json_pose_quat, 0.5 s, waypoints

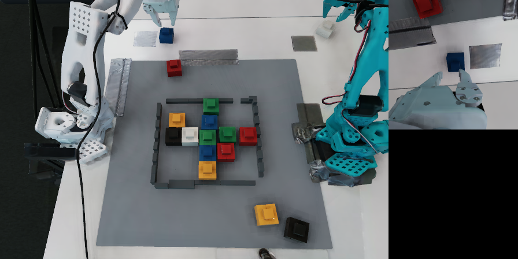R -273 -121 56, -20 9 -97, -10 -99 -7, 22. L -306 262 54, -30 5 -95, -28 -96 4, 23. Camera 184 -11 463, -42 -5 -91, -7 100 -2
{"right": {"position": [-0.273, -0.121, 0.056], "rotation": [0.041, -0.993, 0.045, 0.104], "gripper": 0.022}, "left": {"position": [-0.306, 0.262, 0.054], "rotation": [0.003, -0.978, 0.143, 0.151], "gripper": 0.023}}

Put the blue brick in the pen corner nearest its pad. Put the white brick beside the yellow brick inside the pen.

{"right": {"position": [-0.277, -0.122, 0.047], "rotation": [0.047, -0.993, 0.011, 0.108], "gripper": 0.021}, "left": {"position": [-0.311, 0.267, 0.048], "rotation": [-0.002, -0.971, 0.184, 0.155], "gripper": 0.022}}
